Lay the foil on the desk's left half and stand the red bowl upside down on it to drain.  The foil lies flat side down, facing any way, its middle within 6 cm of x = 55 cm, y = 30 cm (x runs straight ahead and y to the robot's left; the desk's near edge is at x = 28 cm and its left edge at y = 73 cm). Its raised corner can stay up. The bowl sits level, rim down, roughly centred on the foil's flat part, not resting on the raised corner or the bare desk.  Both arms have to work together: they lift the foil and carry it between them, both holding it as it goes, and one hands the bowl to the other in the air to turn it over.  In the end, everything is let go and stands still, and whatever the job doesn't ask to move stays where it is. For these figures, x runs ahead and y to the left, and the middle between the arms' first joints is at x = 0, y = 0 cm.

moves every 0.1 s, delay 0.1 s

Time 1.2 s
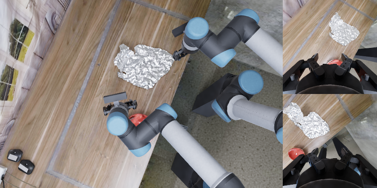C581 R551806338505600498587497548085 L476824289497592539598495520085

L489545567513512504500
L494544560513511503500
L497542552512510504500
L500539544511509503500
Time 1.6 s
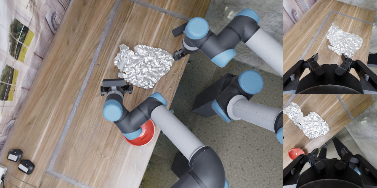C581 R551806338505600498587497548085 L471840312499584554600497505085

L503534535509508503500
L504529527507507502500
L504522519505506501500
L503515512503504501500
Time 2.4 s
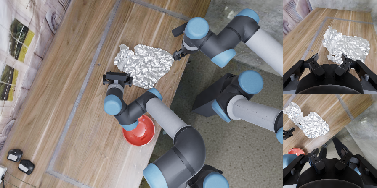C581 R551806338505600498587497548085 L472853327503576565600502493085

L502503499
L502503499
L501502500
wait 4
R497500501500501500500
R487501504498505501500
R472502508497510502500
R457503512495515504500
R444506516493518504500
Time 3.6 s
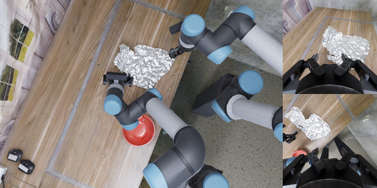C581 R545807340503600495591499541085 L472854327503576565600502493085

R434510518491522504500
R425516519489524503500
R420521519488526503500
R418527518487526502500
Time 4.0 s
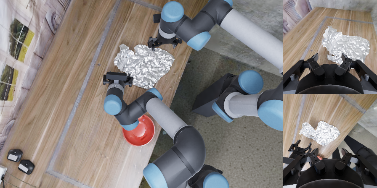C581 R521811347495599484599507514085 L472854327503576565600502493085

R419532516487526501500
R423536513487525500500
R429538510487523499500
R438537507488521498500
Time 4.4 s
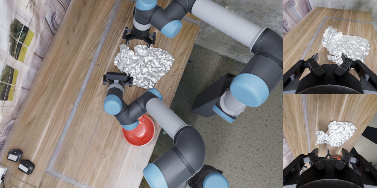C581 R492822352487595471598508481085 L472854327503576565600502493085

R449534505489517498500
R462527503492513498500
R476518501495508499500
R489508499498503499500
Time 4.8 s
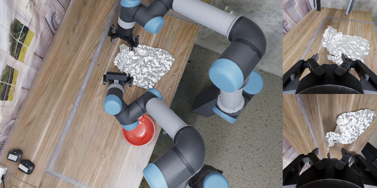C581 R475834354482591463592502460085 L472854327503576565600502493085

R497502499
hold
hold
hold
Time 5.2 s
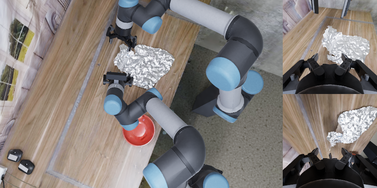C581 R473835354482591462591501459085 L472854327503576565600502493085

hold
R498506497500500500460 L500504503500499500460
R498511496500500500460 L500508506500499500460
R498512495500500500460 L500509507500499500460
R498511496500500500474 L500508507500500500474
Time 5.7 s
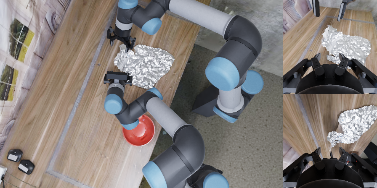C581 R473837354482591462591501459062 L473856328503576565600502494061

R498511495500500500488 L500507507500500500490
R498512495 L499507507
R499511495 L499505506
R499510496 L498505506
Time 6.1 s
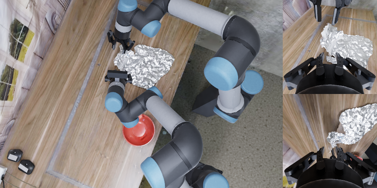C581 R472840352481591462591502459043 L473859330503577564600501494043

R500509496 L499504506
R499509497 L498504506
R499508497 L499502505
R499507497 L498502505
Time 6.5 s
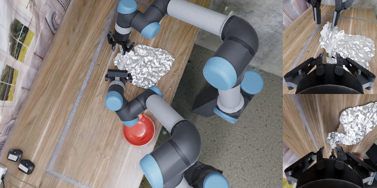C581 R471843351481591462591502459043 L473861332503577564600501494043

R500506497 L499502504
R500506497 L498502504
R500505497 L499500503
R500505497 L499500503
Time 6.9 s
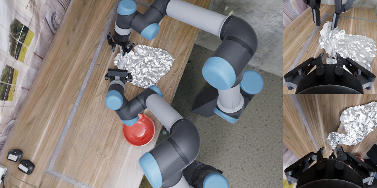C581 R471844351481591462591502459043 L473863333503577564600501494043

R500505498 L499500503
R500505498499501499500 L499501503
R500505498 L498500503
R500505497 L498500503
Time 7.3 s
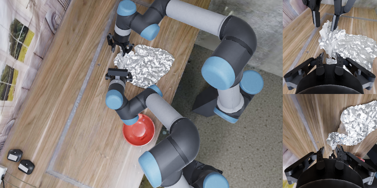C581 R471845350482591462591501458043 L473863333503577564600501494043

R500504498 L498500503
R500504498 L499501503
R500504498 L499501503
R500505498 L499500503
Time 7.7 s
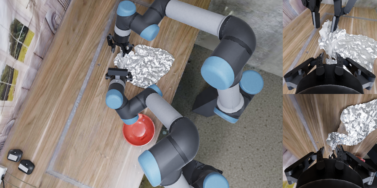C581 R471846350482591462591501458043 L473864334503577564600501494043

R500504497 L498500502
R500505498 L498500503501499500500
R500504497 L498500503
R501505498 L498500503
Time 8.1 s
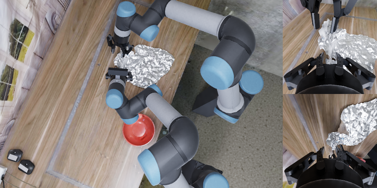C581 R470847350482591462591501458043 L473865334503576564600501494043

R501503498 L499499502
R501503499 L499499502
L499498501
L498498501
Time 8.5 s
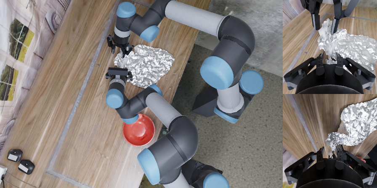C581 R471848349482591462591501458043 L473865335503576565600501494043

L498498501
L499498501
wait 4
R500500500500500500460 L500499500500500500460
R500499500500500500460 L499499500500500500460
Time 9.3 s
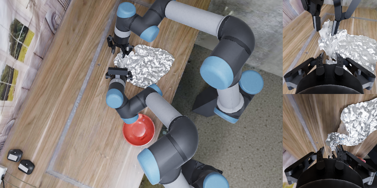C581 R471848349482591462591500458042 L473865335503576565600501494042

R500499500500500500460 L500499500500500500460
R500499500500500500473 L500499500500500500473
R500499500500500500487 L500499500500500500484
R500499501500500501491 L500499500500500500486
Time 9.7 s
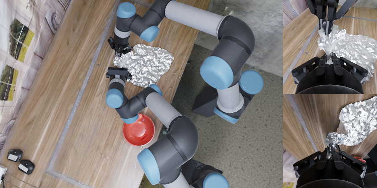C581 R471848349482591462591500458008 L473865335503576565600501495014

R500499501501500501492 L500499500500500500487
R500499501501500500492 L500499500500500500487
hold
hold
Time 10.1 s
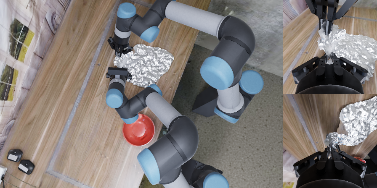C581 R471848349482591462591501458008 L473865335503576565600501495013

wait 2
R499495499 L499495498
R498491497 L498491496
R494482489 L494481489
R491475483 L492475483
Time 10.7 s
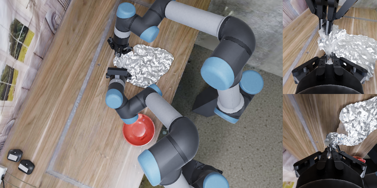C581 R470847348482591462591500458008 L472863334503576565600501495013

R485469471 L486469470
R481467463500499500492 L483467462501499500490
R477466456 L479466455
R477465454 L479465454500498500490
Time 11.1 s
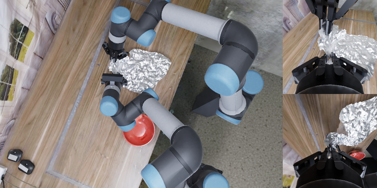C581 R465837337482591462591500459008 L467853323502576565600501495013

R477465453500499501492 L478466453
R477465453500498501492 L479465453
R482475465 L484476465
R488484477 L490485477501499500490
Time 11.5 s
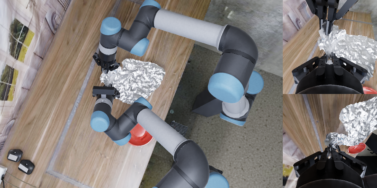C581 R457825321482590461592501460008 L459841307501577564600501497012

R492493486 L494493487
R492493486 L494493486
R492493486 L494494486
R492493486 L495493486
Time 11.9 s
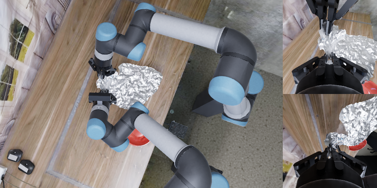C581 R454822315482590461592501460008 L456838300500576565600501498012

R492493487501499500492 L495493487
R494495491 L497496491
R494499491 L496499491
R494502489 L495502489
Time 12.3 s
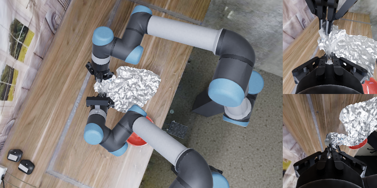C581 R452820310483591461592501461008 L454836296500576565600501498012

R492503486 L494503486
R492503486 L494503486500499500490
R491504485 L494504486
R491504485 L494504485
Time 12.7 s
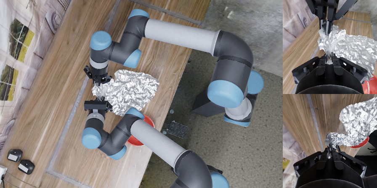C581 R449820306483591461592501461008 L452837291500576565600502499012

R491504485500499500492 L494504485
R494504489 L496504490
R494504490 L496505490
R494505489 L496506489
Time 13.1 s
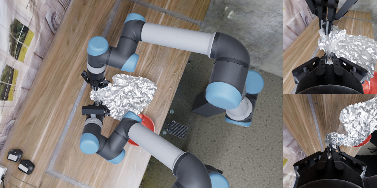C581 R447821301483590461592501462008 L449837287499576565600502499012

R492507485 L495507486
R492507485 L495508486
R492507486 L494508486
R492507486500499499492 L494508487
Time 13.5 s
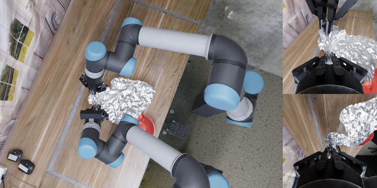C581 R445823296483590461592501462008 L447839282499576565600502499012

R492507486 L495508487500499499490
R493505488 L496506489
R493505488 L495506489
R493505487 L494507488
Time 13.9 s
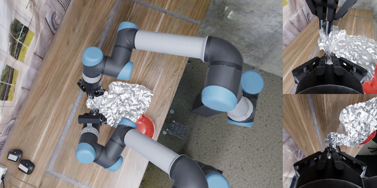C581 R443825292484590461593500463008 L445841277498576565600502500012

R492506485 L494508487
R492506485 L494507487
R492506485501499500492 L494507486
R491506485 L493507487
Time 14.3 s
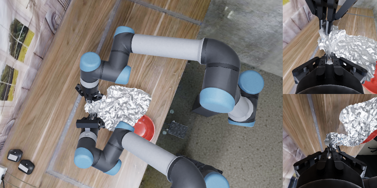C581 R440826287484591461593500463008 L443842272498576565600502500012

R491506486 L493507487
R493505489 L494506490
R493505488 L495506489501499500490
R493505487 L495506489
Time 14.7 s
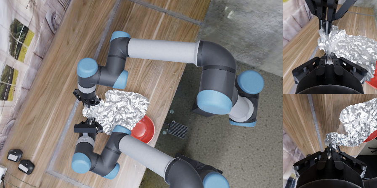C581 R438828282484591461593500463008 L441844267498576565600502501012

R491506485500499500492 L494507486
R492506486 L494507487
R492506485 L493507487
R492506486 L493507487
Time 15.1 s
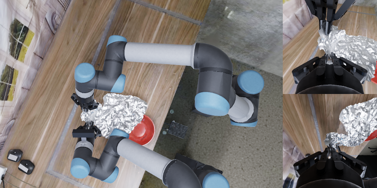C581 R435830277484591461593500464008 L438845262497576565600502502012

R492506485 L493507486
R493505487 L495507489
R493505488 L495507489
R492506487 L494507489
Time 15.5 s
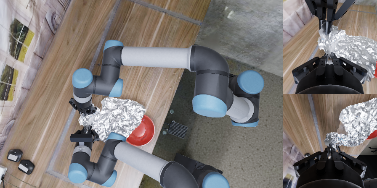C581 R433831272485591461593500464008 L436847258497576565600502502012

R491506485500499501492 L493507487500499499490
R491506485 L493507487
R492505485 L494507487
R492506485 L493507487
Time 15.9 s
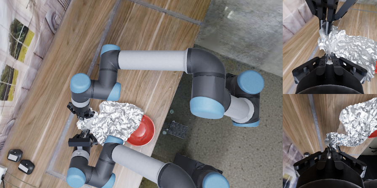C581 R431833267484590460594501465008 L434849253497576565600502503012

R492506485 L494507487
R493505488 L495506489
R493505487500499500492 L495506489
R492505487 L494507489
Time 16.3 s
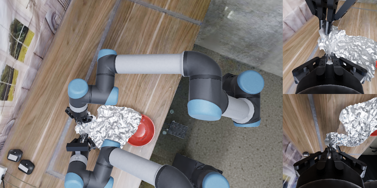C581 R428835262484590460594501465008 L432850248497576565600502503012

R491506485 L493507487
R492506485 L493507487
R492506485 L494507487500499500490
R492506485 L494508487
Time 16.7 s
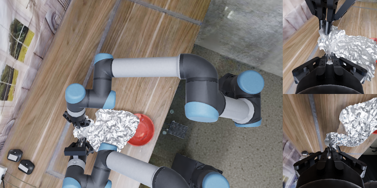C581 R426836258485590460594501465008 L429852243497576565600502503012

R492506485501499500492 L494508487
R494506487 L495507489
R494506487 L495507489
R494506486 L494508488
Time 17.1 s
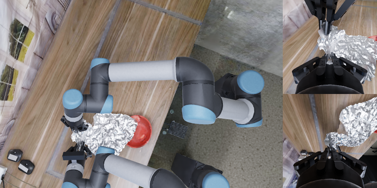C581 R423838253485591460594501466008 L427853238496576565600502504012

R492507485 L493508486
R492507485 L493508486
R492507485 L494508486
R493507485500499500492 L494508487500499499490
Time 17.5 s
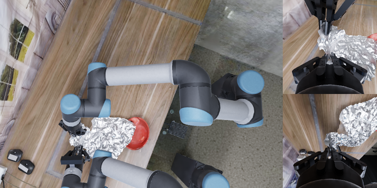C581 R421840248485591460594501466008 L425855233496576565600502504012

R493507485 L494508487
R494506487 L495507489
R494506487 L494508489
R494507487 L495508489
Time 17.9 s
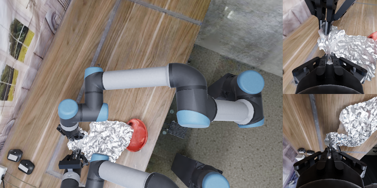C581 R419841243485590460594501467008 L422857229495576564600502505012

R494508487 L494509489
R495507488 L495509489
R495506489 L496508491
R496506489500499499492 L496507491
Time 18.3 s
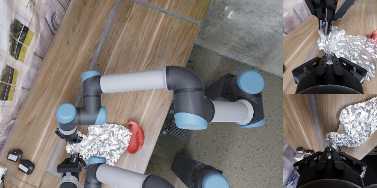C581 R417843239485590460594501467008 L420859225495576564600502505012

R496506491 L497507492
R497506492 L497507494
R497505492 L497507494
R497505493 L497506494
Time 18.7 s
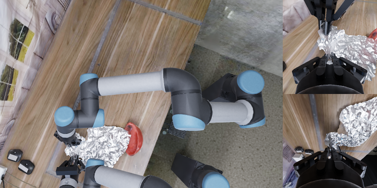C581 R415844237486590460595501467008 L419860222495576564600502505012

R498505493 L497506494
R498504494 L498506496
R499505495 L498506497
R499505495 L499506497
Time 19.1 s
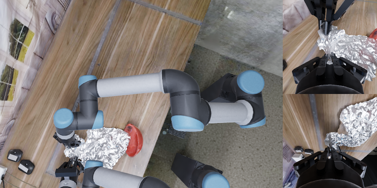C581 R414845235486590460595501467008 L418861220495576565600502505012

R499506495 L499507497500499499490
R499505495 L499506497
R499505496 L499506497
R499505496 L499506498
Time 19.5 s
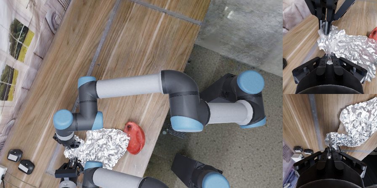C581 R414846234486590460595501467008 L418862219495576564600502506012

R499505496 L499506498
R499504496 L499505498
R499504496 L499505498
R499504497 L499505498
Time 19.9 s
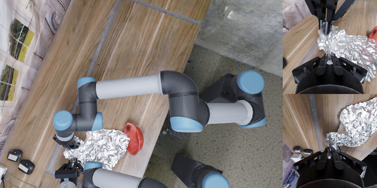C581 R414847233486590460595500467008 L418862218495576564600501506012

R499505497 L499506499
R499504496 L499505498
R499505496 L499506498
R499504496 L499505498
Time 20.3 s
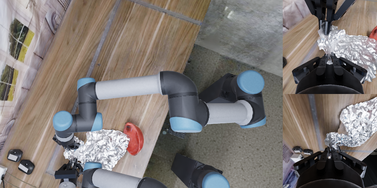C581 R413847232486590460595501467008 L417863218495576564600501506012

R499505496 L499506498
R500504497 L499505498
R500504497 L499505499
R500503498 L500504500
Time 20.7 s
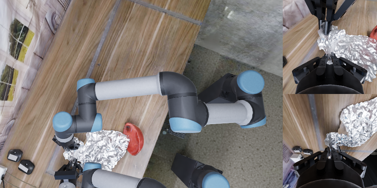C581 R413848232486590460595501467008 L417864217495576564600501506012

R500502498 L500503500
R501502499 L500503500
R501503499 L500503500
R501502498 L500503500
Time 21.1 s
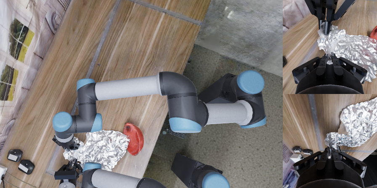C581 R413848232486590460595501467008 L417864217495576565600501506012

R500501499
R500501499
R500501499
hold
R501500499500499500535 L500501500500500500531
R501500499500499500535 L500500500500500500531
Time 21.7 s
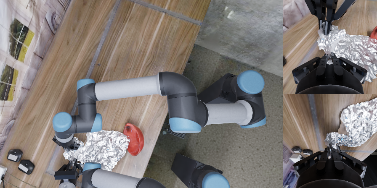C581 R413848232486591460595500468008 L417864217495576565600501506012

R501495501500499500534 L500496497500500500531
R501490504500500500523 L501492493500500500520
R503477509500500500512 L501480486500500501507
R504466513 L501471481
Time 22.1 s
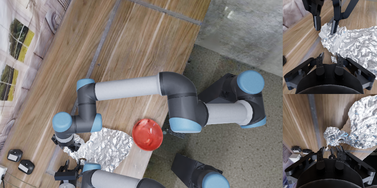C581 R413847232487591460595500468042 L417863215496576564600501506042

R505453515 L500458479
R504447515 L500452479
R503441514 L500445482
R502440513 L501444484
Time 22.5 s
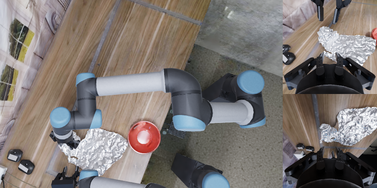C581 R415833236487591460595500469042 L418851208496576564600501505042

R501451510 L500454489
R501462509 L500465492
R500479506 L500481496
R500486505 L500489498
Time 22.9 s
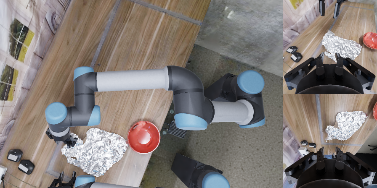C581 R416819238487591460595500469042 L418837204496576564600501505042

R500493504 L500494499
R500494504 L500494500
R500494503 L500495500
R499493503 L500495500
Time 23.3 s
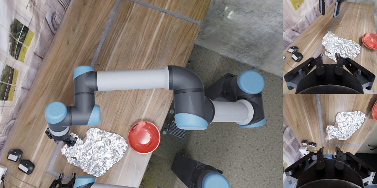C581 R416818238487591460595500469042 L418836204496576564600501505042

R500496503 L500496500
R500497502 L500497500
hold
hold
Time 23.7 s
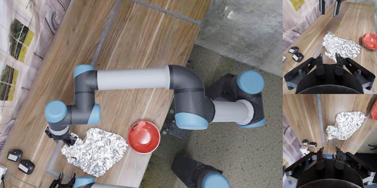C581 R416817239486591460595500468042 L418835204495576565600502506042

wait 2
R502503501500501499500
R508508506500502497500
R517517512501505493500
R527525519501507490500
